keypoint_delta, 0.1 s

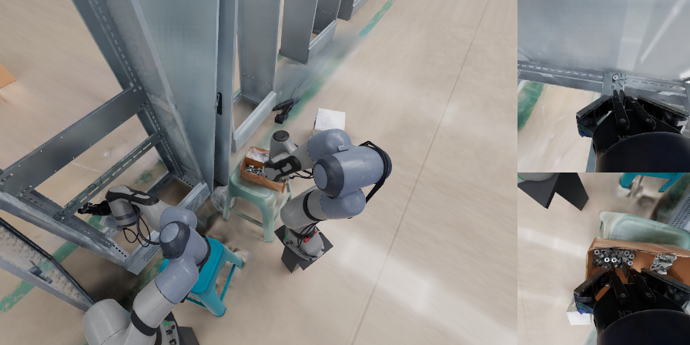R 91 1114 709, -1 100 8, -97 -2 24, 23. L -841 1077 477, -99 12 -8, -11 -98 -14, 11. Camera 1208, 0 84 54, 100 0 0

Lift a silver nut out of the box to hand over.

R503503510502499504510501501 L485503494502508503499488500
